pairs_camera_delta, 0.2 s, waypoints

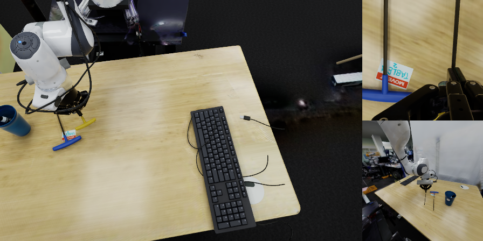R -377 -31 857, -2 44 90, 83 -49 25, 4. Camera 820, 1 -45 -89

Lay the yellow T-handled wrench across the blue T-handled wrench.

position x=-31 y=+7 z=+3 rotation rx=-0.7 ry=-0.1 rz=-1.6 grip=-4
